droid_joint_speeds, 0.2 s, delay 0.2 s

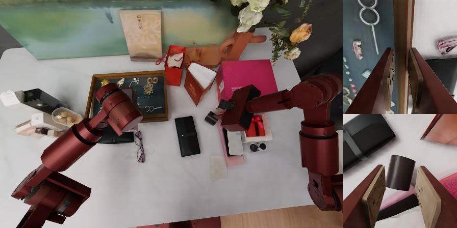R joints 149 -88 -107 -64 36 103 -40, 513 -134 136, 18 37 -91, 90 -44 0, 26. L joints 30 95 -36 -62 -37 99 36, 519 197 88, 14 2 -99, -99 -7 -14, 11. Camera 322 46 683, 33 0 -95, 0 -100 0

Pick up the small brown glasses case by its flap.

[-0.16, 0.02, 0.01, -0.19, -0.09, -0.03, 0.22, 0.22, 0.00, 0.00, 0.00, 0.00, 0.00, 0.00, 0.00, 1.00]
